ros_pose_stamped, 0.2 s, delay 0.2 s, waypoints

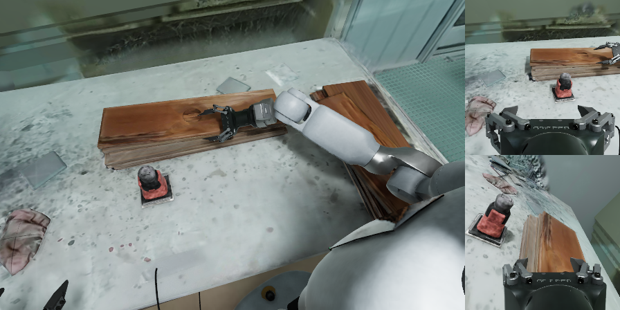R 613 17 159, 53 76 -38, 78 -26 57, 74. L 304 451 336, 75 -33 -58, -40 -92 1, 102. Camera 88 196 809, 49 -27 -83, -50 -87 -1
right_pose: {position: {x: 0.6133, y: 0.0166, z: 0.1587}, orientation: {x: -0.571, y: -0.603, z: -0.551, w: 0.082}}
right_gripper: {position: 0.0744}
left_pose: {position: {x: 0.3044, y: 0.4507, z: 0.3361}, orientation: {x: 0.871, y: -0.177, z: 0.448, w: 0.098}}
left_gripper: {position: 0.1018}

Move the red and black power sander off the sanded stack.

right_pose: {position: {x: 0.6137, y: 0.0174, z: 0.1591}, orientation: {x: -0.572, y: -0.602, z: -0.551, w: 0.081}}
right_gripper: {position: 0.0769}
